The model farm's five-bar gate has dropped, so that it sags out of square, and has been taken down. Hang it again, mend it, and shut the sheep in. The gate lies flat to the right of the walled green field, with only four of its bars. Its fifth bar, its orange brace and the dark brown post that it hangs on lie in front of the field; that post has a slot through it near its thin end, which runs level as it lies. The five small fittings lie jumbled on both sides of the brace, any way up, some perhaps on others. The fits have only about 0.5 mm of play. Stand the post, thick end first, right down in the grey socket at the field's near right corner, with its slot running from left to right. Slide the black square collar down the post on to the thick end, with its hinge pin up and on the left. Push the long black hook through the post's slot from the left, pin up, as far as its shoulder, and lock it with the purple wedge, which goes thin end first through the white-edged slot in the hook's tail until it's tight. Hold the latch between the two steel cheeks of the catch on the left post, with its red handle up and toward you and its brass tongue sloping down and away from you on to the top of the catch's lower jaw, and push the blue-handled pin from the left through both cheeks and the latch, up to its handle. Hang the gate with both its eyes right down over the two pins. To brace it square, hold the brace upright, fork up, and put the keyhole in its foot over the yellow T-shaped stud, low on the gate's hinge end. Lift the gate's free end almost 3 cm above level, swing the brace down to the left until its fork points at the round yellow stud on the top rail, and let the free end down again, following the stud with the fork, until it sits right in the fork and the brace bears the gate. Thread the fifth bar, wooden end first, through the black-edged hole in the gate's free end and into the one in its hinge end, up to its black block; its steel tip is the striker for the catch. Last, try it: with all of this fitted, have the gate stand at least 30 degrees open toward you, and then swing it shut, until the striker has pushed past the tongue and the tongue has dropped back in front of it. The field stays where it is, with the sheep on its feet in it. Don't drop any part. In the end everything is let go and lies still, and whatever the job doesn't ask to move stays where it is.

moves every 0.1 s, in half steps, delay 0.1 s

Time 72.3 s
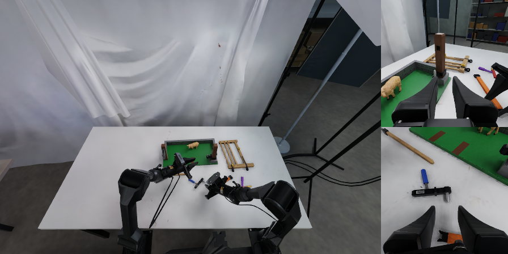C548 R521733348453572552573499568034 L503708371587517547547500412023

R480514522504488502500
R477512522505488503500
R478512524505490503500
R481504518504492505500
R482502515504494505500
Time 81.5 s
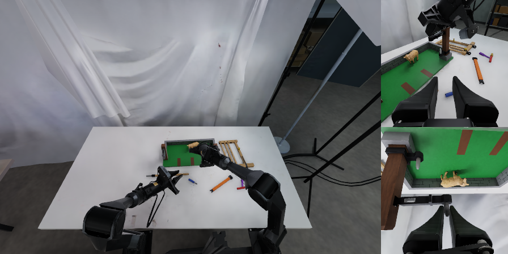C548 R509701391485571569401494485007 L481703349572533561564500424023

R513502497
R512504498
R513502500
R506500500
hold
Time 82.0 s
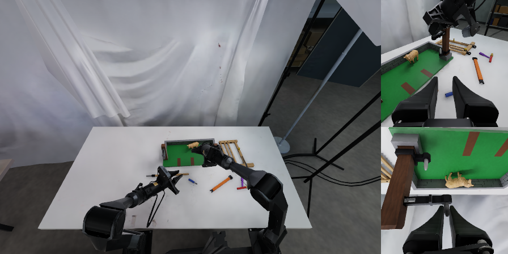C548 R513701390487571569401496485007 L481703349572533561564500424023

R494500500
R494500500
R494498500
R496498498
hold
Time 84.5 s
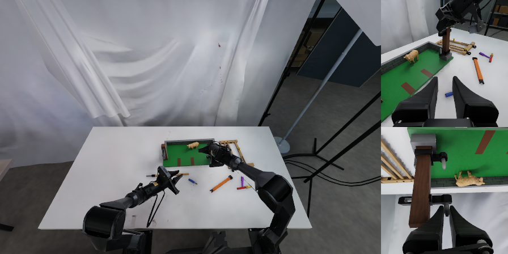C548 R522701391485570570401493486008 L481703349572533561564500424023

hold
hold
R500502500503502500514
R500500500504504499508
hold
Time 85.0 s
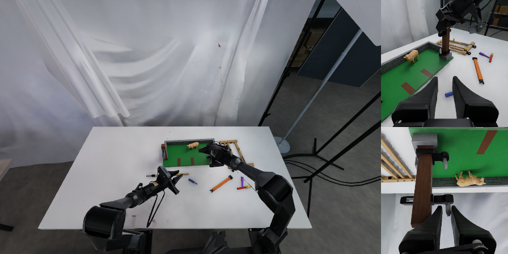C548 R522701391486569571401494486015 L481703349572533561564500424023

R495500497
R496502495
R496502495
R497502497
hold
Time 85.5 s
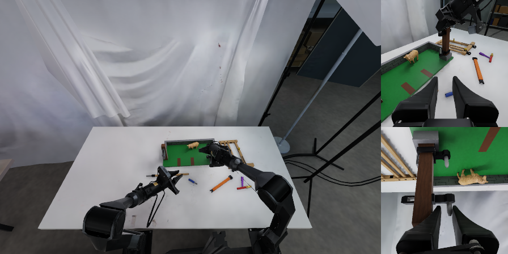C548 R523701391487568572401494488016 L481703349572533561564500424023

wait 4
R505482481498504504500
R508464460499508508500
R515462453496516514500
R521468456493524519500
R527486467487532524509
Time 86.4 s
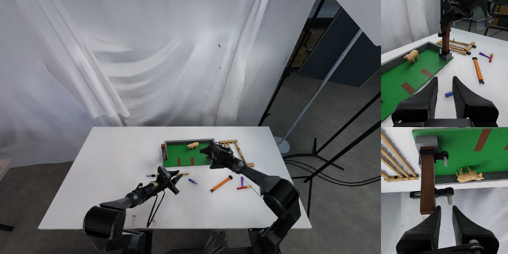C548 R524695386488568572401491492016 L481703349572533561564500424023

R528500474485536529509
R530506477483538530512
R532510479485540529507
R532508479485542529510
R533508480485544529507
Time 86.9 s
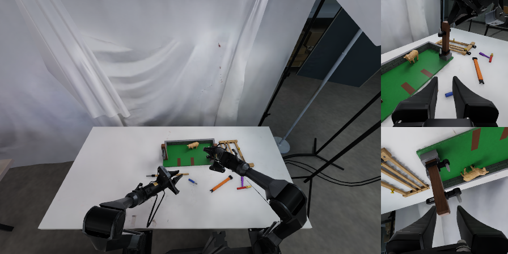C548 R529695380493573568405475517032 L481703349572533561564500424023

R533510480485544529500
R534512482485544529500
R534516484485542529500
R535520489486544527500
R533524493486544527500
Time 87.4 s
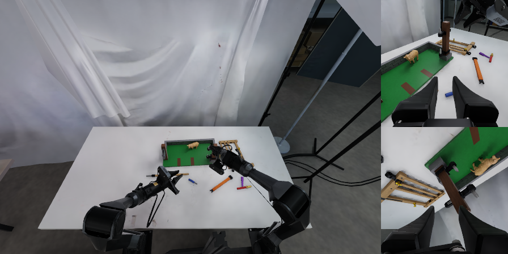C548 R536697377499578563420462546037 L481703349572533561564500424023

R533526496486544527500
R534528497486544527500
R534530497488546526500
R533534496487546524500
R530536495487546524500
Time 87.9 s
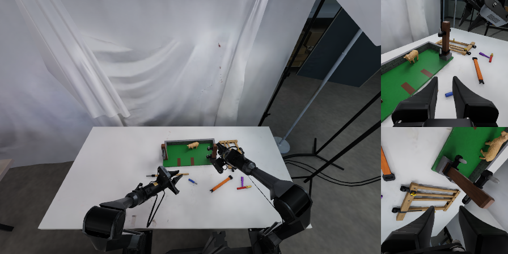C548 R542700376503582557444454569037 L481703349572533561564500424023

R530538495487546524500
R530538493485546523500
R530536493485546523500
R529536491487546522500
R529536491488548523500
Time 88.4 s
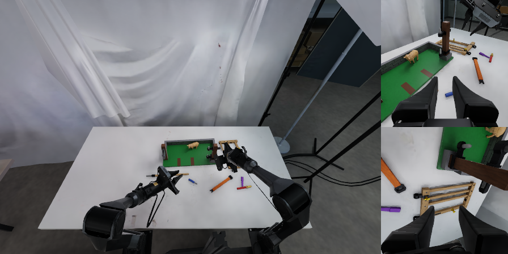C548 R549705375507587549475454585037 L481703349572533561564500424023

R529536491488548523500
R529536491487548522500
R528536490488548520500
R527536488488548520500
R527534488488548520500
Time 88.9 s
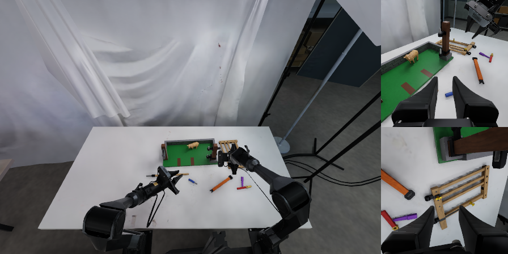C548 R555711373509591541509458590037 L481703349572533561564500424023

R527532488488548520500
R524532488488548520500
R522532486490550519500
R522532486489550517500
R524532485489550517500
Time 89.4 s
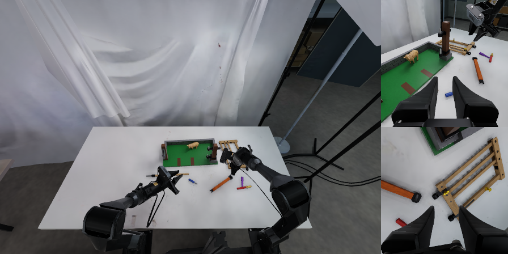C548 R560716371510594533545467583037 L481703349572533561564500424023

R524532485489550517500
R523532483489550517500
R521530485489550517500
R520530483489550517500
R520528483490550516500
